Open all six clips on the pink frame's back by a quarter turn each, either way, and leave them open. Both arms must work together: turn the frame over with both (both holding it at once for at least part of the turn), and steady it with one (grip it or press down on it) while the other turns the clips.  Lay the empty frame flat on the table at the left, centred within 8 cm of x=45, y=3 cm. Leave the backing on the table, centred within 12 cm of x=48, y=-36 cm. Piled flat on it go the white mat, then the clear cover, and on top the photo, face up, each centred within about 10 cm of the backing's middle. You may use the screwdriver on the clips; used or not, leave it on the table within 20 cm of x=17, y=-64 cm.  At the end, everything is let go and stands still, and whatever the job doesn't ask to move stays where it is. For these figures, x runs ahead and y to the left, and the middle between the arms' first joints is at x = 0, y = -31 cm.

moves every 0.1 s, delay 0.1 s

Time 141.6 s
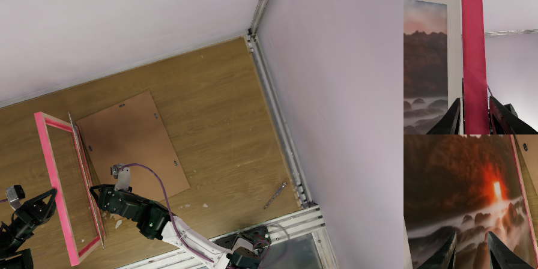C585 R423747234417550524551586495023 L403727235566506575507400502021

R492472504519492506500 L497501501
R492472504519492506500 L497501501
R492472504519492506500 L497501501
R492472504518492506500 L497501501
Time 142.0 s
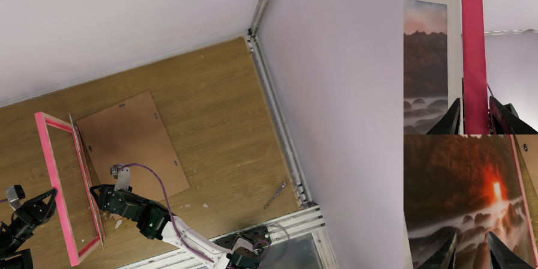C585 R423747234417550524551586497023 L403727235566507575507400502021

R493473504517493506500 L498501501
R493476504515494506500
R494478503513495505500
R494480502512495505500
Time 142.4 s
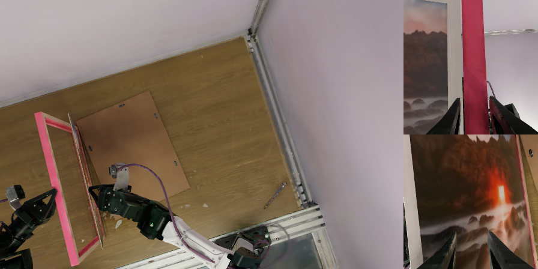C585 R422745234416548525550587501023 L403727235566507575507400502021

R494482502512495504500
R494482502512495504500
R494483502512495504500
R494483502511495504500
R494483502511496504500
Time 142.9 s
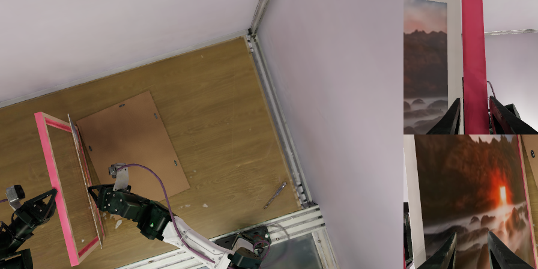C585 R422745234415547525549587502023 L403727235566507575507400502021

R495483502511496504500
R495483502511496504500
R495483502511496504500
R494484502511496504500
R494485502511496503500
R495486502510496503500
R496488502509496502500
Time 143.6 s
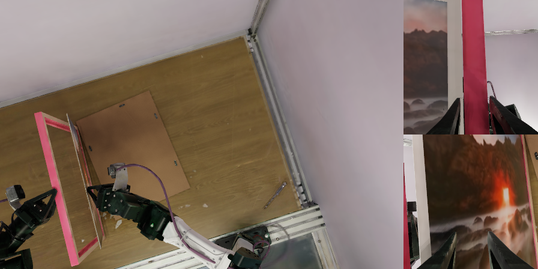C585 R422743235415545526548588504023 L403727235566507575507400503021

R496488502509496502500
R496489501508496502530
R496489501508496502530
R496489501508497502520
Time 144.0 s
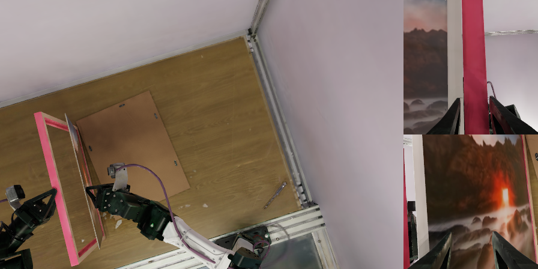C585 R422743235415545526548588505051 L403727235566507575507400503021

R496489501508497502500
R496489501508497502500
R496489502508497502500
R497489502508497502500
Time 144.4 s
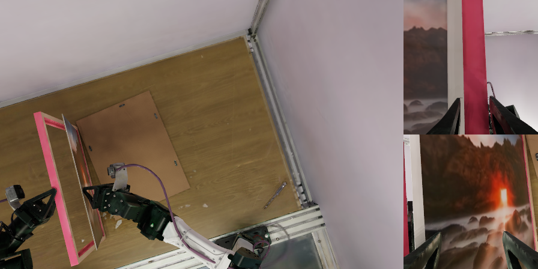C585 R422743235414545526548588506052 L403727235566506575507400503021

R497490502507497502500
R497491501506497502500
R497491501506497502500
R497492501506497501500
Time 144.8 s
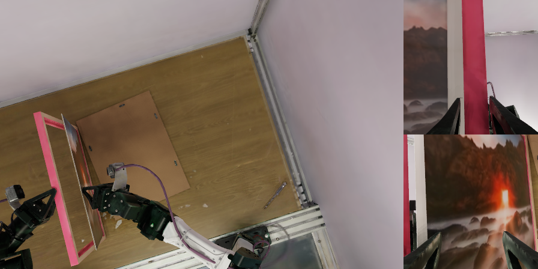C585 R422743235414544526547588507052 L403727235566506575507400503021

R497492500506497501500
R497492500505497501500
R497492500505497501500
R498492500505498501500
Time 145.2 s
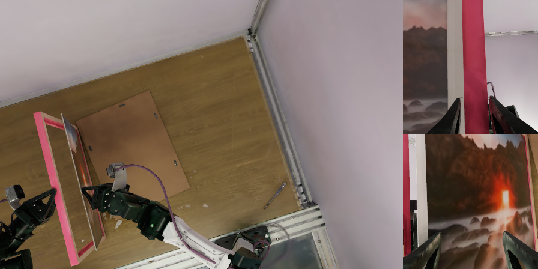C585 R422742235414544526547588507052 L403727235566506575506400503021

R497492500505498501500
R497492500505498501500
R498492501505498501500
R498492502505498501500
R498492502505498501500
R498492501505498501500
R497492500505498501500
R497492500505497501500
R498492500505498501500
R498492501505498501500
R497492500505497501500
R498492501505498501500
R498492501505498501500
R498492500505498501500
R497492500505498501500
R498492501505498501500
R498492501505498501500
R498492501505498501500
R497492500505497501500
R498492501505498501500
R498492501505498501500
R498492500505498501500
R498491500505498501500
R498490500505498502500
R499489501505498502500
R499489501505498502500
R498489500505498502500
R498490500505498502500
R498491500505497502500
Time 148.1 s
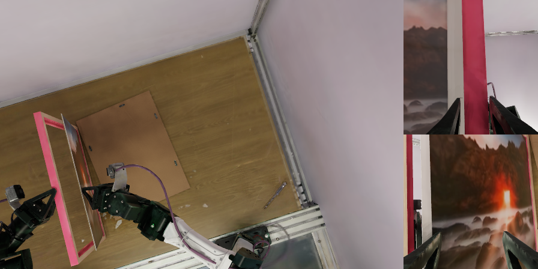C585 R422742235414543526547588508052 L403727235566506575506400503021

R498491500505498502500
R498491500505498501500
R498492500505498501500
R498493501505498501500
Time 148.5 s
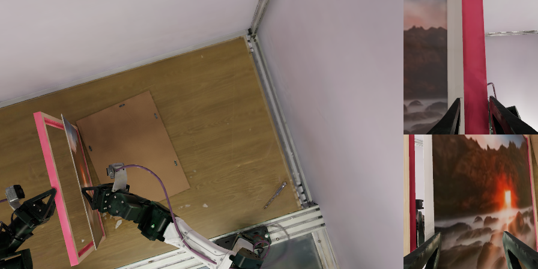C585 R422741235414543526546588508052 L403727235566506575506400503021

R498493501505498501500
R498493501505498501500
R498493500505498501500
R498493500505498501500
R498493500505498501500
R498493501504498501500
R498493501504498501500
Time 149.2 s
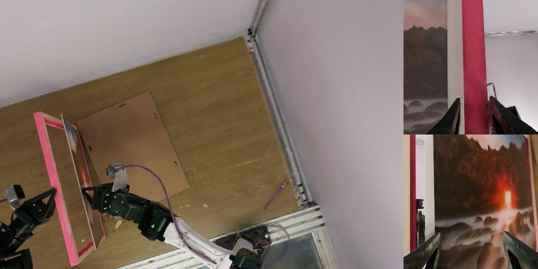C585 R422741235414543526546588509052 L403727235566506575506400503021

R498493501504498501500
R498493500504498501500
R498493500503498501500
R498493500503498501500
R498493500503498501500
R498493500503498501500
R498493500503498501500
R498493500503498501500
R498493500503498501500
R498494500502499502500
R498495500
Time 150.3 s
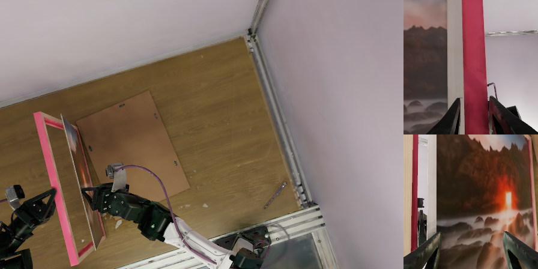C585 R422740235413542526546588512052 L403727235566506575506400503021

R499497500
R499497500
R499498500
R499498500
R499498500501499501519
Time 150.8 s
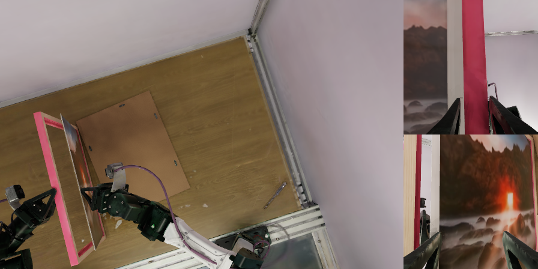C585 R421740235413542526546588512052 L403727235566506575506400503021

R499498500501499501519
R499498500501499501513
hold
hold
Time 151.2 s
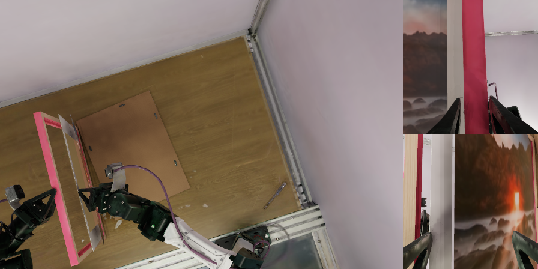C585 R421740235413541526545588513070 L403727235566506575506400503021

hold
hold
hold
hold
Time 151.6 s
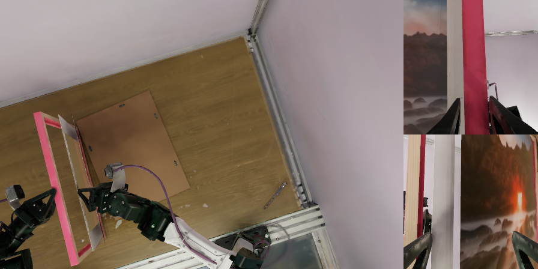C585 R421739235412540526545589513070 L403727235566506575506400503021

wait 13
R499504500
R497506499
R498514500499501497500
R499523500499502495500
R502528501501503490500
R505534502502504485500
R509536502504504478500
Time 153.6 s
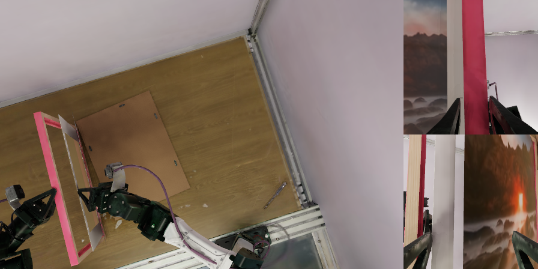C585 R422740235413542528546587514070 L403727235566506575507400503021

R510535501506504473500
R511528501508504470500
R511523502509503469500
R514525503509504466500
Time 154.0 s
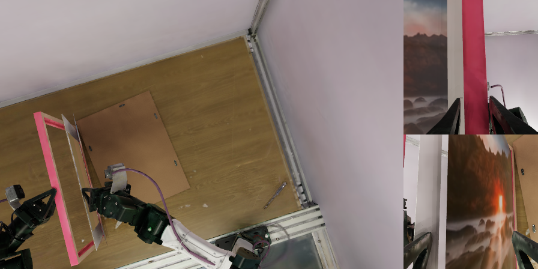C585 R424742236423555533562576519070 L403727235566506575507400503021

R517526503509504464500
R513526503510503463500
R510526503510503463500
R505522503509502466500
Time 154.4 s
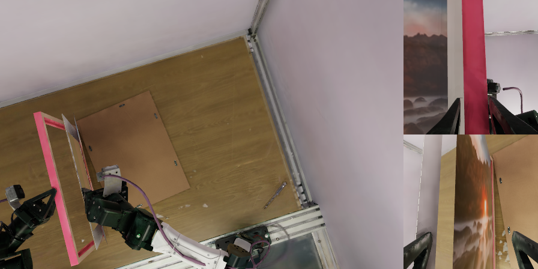C585 R425741237439567541579557524070 L403727235566506575507400503021

R503519503508502469500
R503516503506502475500
R503514502505502480500
R506518501503502484500
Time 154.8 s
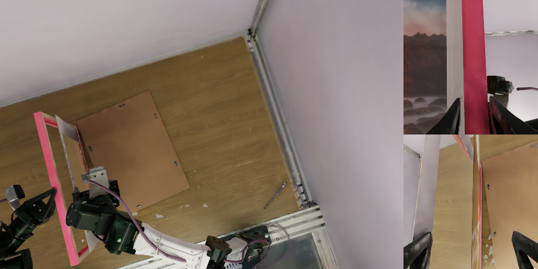C585 R422739238450573546587542528070 L403727235566506575507400503021

R507519500502502487500
R507521499501502488500
R504520499501502490500
R502518499501502491500
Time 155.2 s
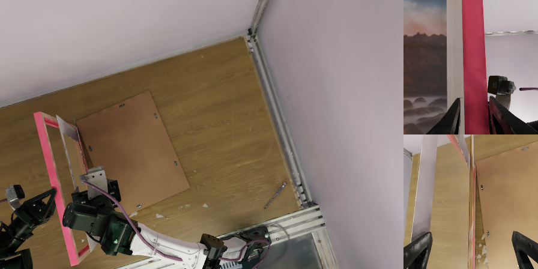C585 R424739238454575548589537527070 L403727235566506575507400503021

R500518499501501492500
R500518499501501493500
R500518499501501493500
R500518499501501493500
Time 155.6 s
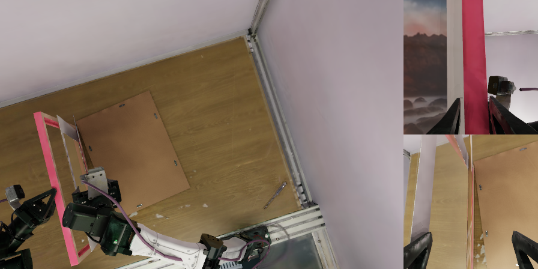C585 R424739238455575548589536527070 L403727235566506575507400503021

R500518499501501493500
R500518499501501493500
R500518499501501493500
R500518499500501493500
R500517500500501494500
R502512501499501496500
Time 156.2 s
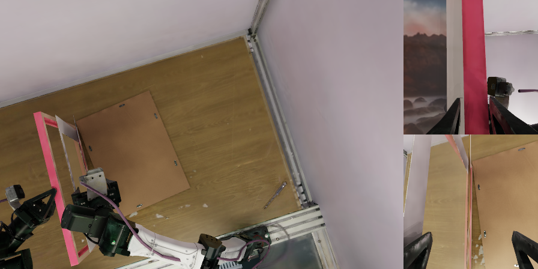C585 R423743238458577549591532527070 L403727235566506575507400503021

R502504501
R503502501
R503502501
R503502501
R503502501
R503502501
R503502501
R503502501
R502502501
R502501501
R502501501
R502501501500501499460
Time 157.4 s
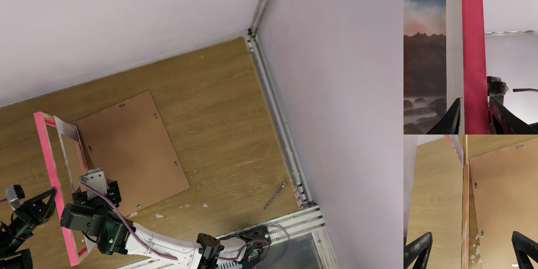C585 R423743238459577549591531527064 L403727235566506575507400503021

R502501501500501499460
R502501501500501499460
R501500501500500500469
R500500500500500500474
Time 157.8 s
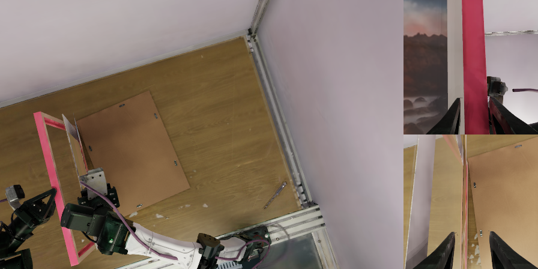C585 R424744238460577549591530527010 L403727235566506575507400503021

R500500500500500500491
R503501501
R503501501
R503501501
R503501501 L504504502499498503490
R503501501 L507508505497497506490
R503501501 L518507507496498510490
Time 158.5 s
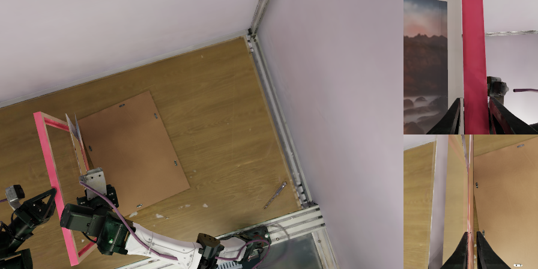C585 R423743238458577549591532527001 L404727235566507575507400503021

R504501501 L525506510495498513490
R504501501 L528505510496498513490
R504501501 L528503509497499511490
R504502501 L517502506498499508490
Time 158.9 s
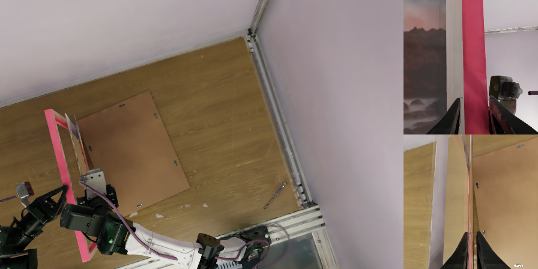C585 R423743238458577549591532526001 L412728238565516575517402506021

R503501500 L510501504498500505490
R502501499 L510501502499501504490
R502501498 L510501501499501504490
R502501498 L509501501499501503490
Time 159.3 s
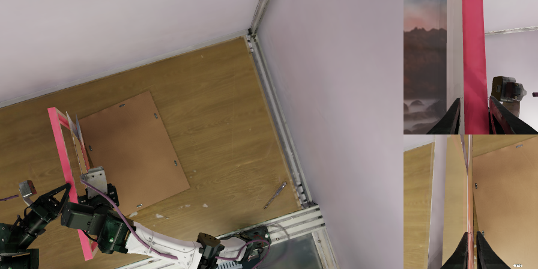C585 R423743238459577549591533526001 L412728239564518575519402507021

R502501498 L509501501499501503490
R501501498 L509501501499501503490
R501501498 L509501501499501503490
R505499497500499497500 L503500499500501501490
R508497497500499495500 L498500497501501499490
R511491497500498495500 L498501498500501500490
R514485498500498495500 L498502499
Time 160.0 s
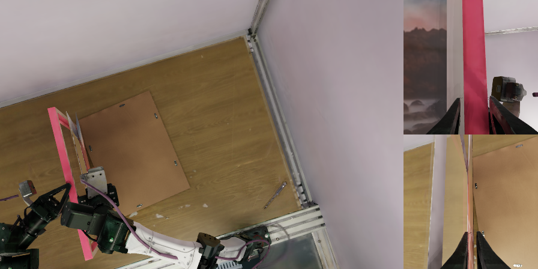C585 R423743238459577548591532526001 L412728239563517575518402507021

R512476500501498498500 L505504500499501502490
R509467502502498501500 L509505501499501504490
R519468505502497502500 L511506502499500506490
R526478508501498503500 L511506504498499507490
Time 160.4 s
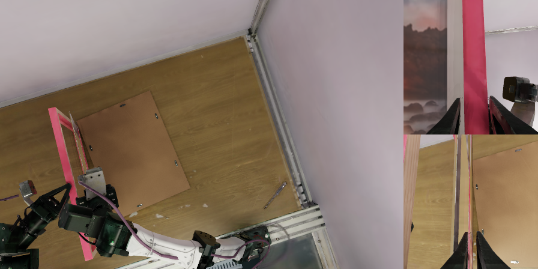C585 R425735238458576549591532528001 L413728238564518575520402507021

R538491512500498501500 L513507506497498508490
R547485513500498504500 L515508508496497510490
R547474513502497509500 L520511509495497512490
R546475513502496510500 L523513511495497514490
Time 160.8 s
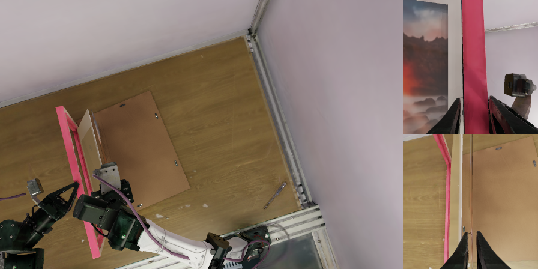C585 R441740242466581548594524526001 L419729240563524574526404508021

R542480513502495511500 L527516512494496516490
R540486513502495511500 L529518513494496518490
R539491512501495511500 L532521514494496520490
R539491512502495512500 L533523514493496521490
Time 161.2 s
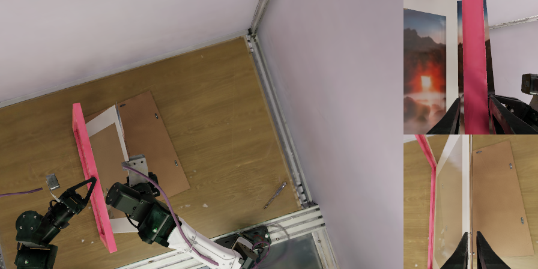C585 R458740247465581547593525525001 L431734243559536572540409512021

R538489512502494513500 L534527515493496522490
R539490512502494513500 L534529515493495522490
R536491511502494513500 L533531515493495522490
R533493510502494514500 L532532515494495522490
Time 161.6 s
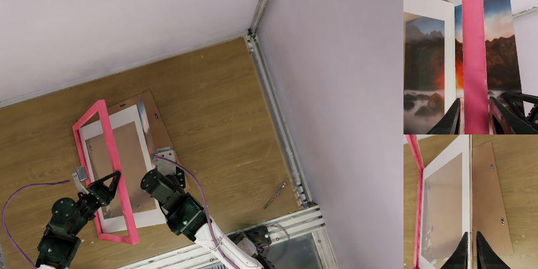C585 R475742253463580547593529524001 L445743247550552569559421517021

R531494509501493514500 L530533514494495522490
R530495509501493514500 L530533513494495521490
R530496509501493514500 L527532513495495520490
R529497507501492514500 L526530513496495519490
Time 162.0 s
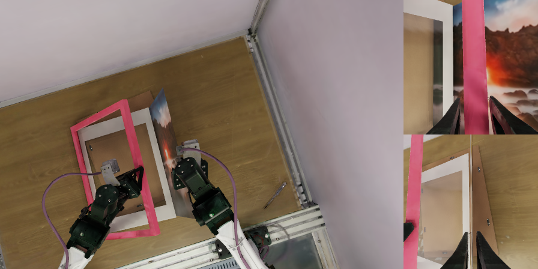C585 R491745258457578546590537523001 L458761250532572561579444524021

R529497506501492514500 L526525513498496516490
R530498506501493513500 L526518515500497514490
R531498506501493512500 L525512515502499512490
R533498506502493511500 L524509514503500511490
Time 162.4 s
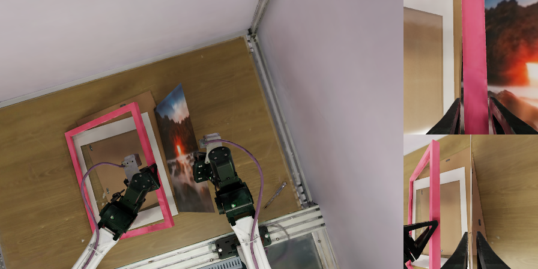C585 R504746262450575544587545522001 L465777251516582554588463530021

R536498507502494510500 L523505513504500510490
R533499505501493511500 L523501514505501508490
R531501507499493511500 L522496514506502506490
R532502510498495512500 L521491514507502504490
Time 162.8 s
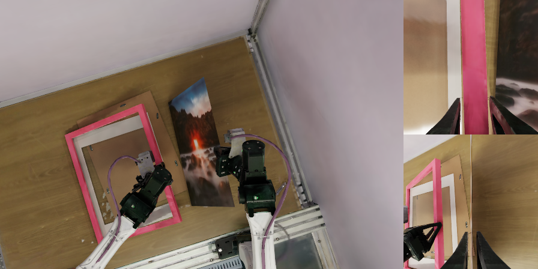C585 R518748265449573545586548519001 L468786252506586550592475532021

R518491509500496512500 L519484514508503501490
R505481507503497511500 L518479514508503499490
R485478502504497511500 L517473514509503497490
R472479499505496513500 L516470514510503496490
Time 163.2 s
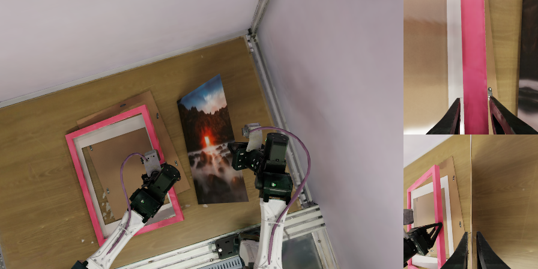C585 R525750268445571543583554516001 L469791252501588548593481532021

R461489496504496515500 L516469513510503495490
R455497492504496516500 L516469513510503495490
R460508489503497515500 L516468513510503495490
R467511491503497513500 L516468513510503495490
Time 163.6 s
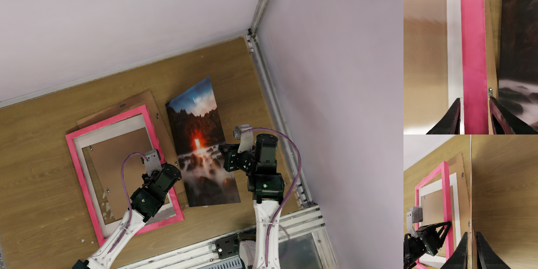C585 R514754265438567541578560519001 L469791252501588548593481533021

R479512496503498511500 L516468513510503495490
R485514497501498509500 L516468513510503495490
R491514498501498506500 L516468514510503495490
R494515496500498504500 L516470514510503495490
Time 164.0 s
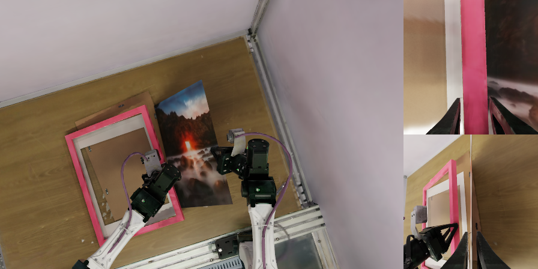C585 R512757265435562543574564519001 L469790252500588547593482533021

R495513495499497503500 L510469513511504494490
R495512493498497502500 L505467513512505494490
R496511493497497501500 L495466510513505494490
R496510493497497501500 L486464507513505493490
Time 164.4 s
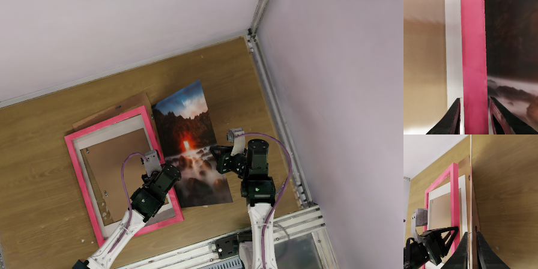C585 R511757265433560544573566520001 L467792250499588547594484532021

R496510493497497500500 L479462504512504492490
R496510493497497500500 L473462506511502492490
R496510493497497500500 L482463511511502492490
R497510493497497500500 L492466513511502494490
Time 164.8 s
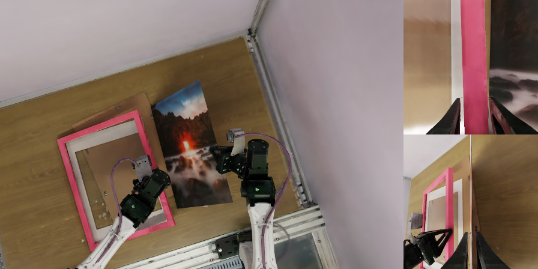C585 R511758265433560544573566520001 L459791247500588547593482533021

R497510493497497500500 L503469513511504495490
R497509493498498500500 L508470512511504495490
R497509493498498500500 L508469512511504495490
R497510493497498500500 L509468513511504494490
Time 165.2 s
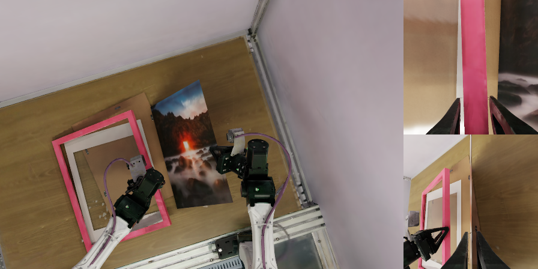C585 R511758265433560544572566520001 L457791247500588547593483533021

R497508494498498500500 L509467513511504494490
R497508494498498500500 L509467513511504494490
R497508494498498500500 L509467513511504494490
R497508494498498500500 L509467513511504494490
R497508494498498500500 L509467513511504494490
R497508494498498500500 L509468513511504494490
R497508494498498500500 L508472513510504495490
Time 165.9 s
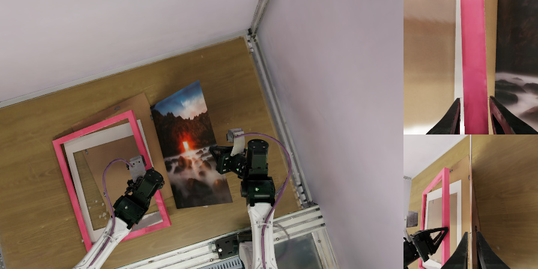C585 R511758265433560544572566520001 L458788247503587549592479532021

R497508494498498500500 L506480513509503498490
R497508494498498500500 L503488512507501500490
R497508494498498500500 L501492512506501500490
R497508494498498500500 L502491512507501500490
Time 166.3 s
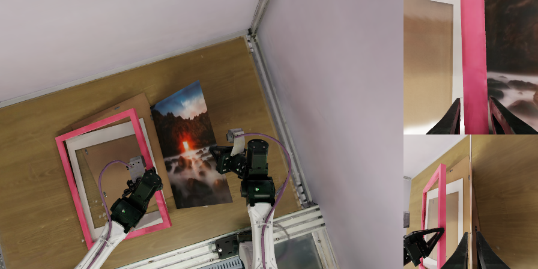C585 R511758265433560544572566520001 L459785248506586550592476530021

R497508494498498500500 L502492512507501500490
R498508494498498500500 L502492512507501500490
R498508494498498500500 L501491512507501500490
R497508494498498500500 L501491512507500500490
R498508494498498500500 L501491512507500500490
R498508494498498500500 L501490512507500500490
R497508494498498500500 L501490512507500500490
R498508494498498500500 L501491512507500500490
R500496492497496502500 L501490512507500500490
R502485490496495504500 L501490512507500500490
R509479494496495506500 L504492514506500501490
R515474498497495509500 L506494516505499502490
R522483503497496513500 L514496522505499503490
R525490505499496516500 L521498528504498504490
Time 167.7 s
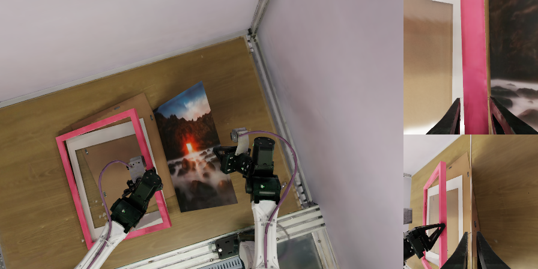C585 R517756265432562540572568517001 L460784249507586551592475530021

R525495509501496518500 L526507532503497506490
R526495513503497519500 L528516529501497509490
R517500512504497519500 L525519525501497510490
R509506510505497519500 L522516525503497509490
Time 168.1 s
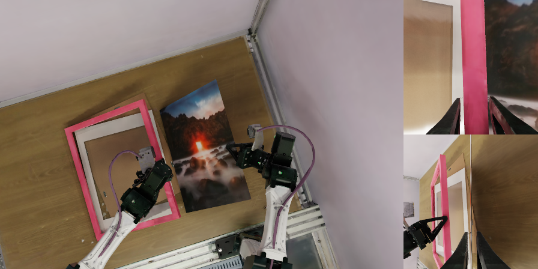C585 R527762268426556537563577512001 L470786257506586550593476529021

R499513503503497519500 L513511520504496508490
R494522498501498519500 L508507517505496506490
R493514498501499515500 L502504513505496505490
R495503500502499511500 L500503511505497504490
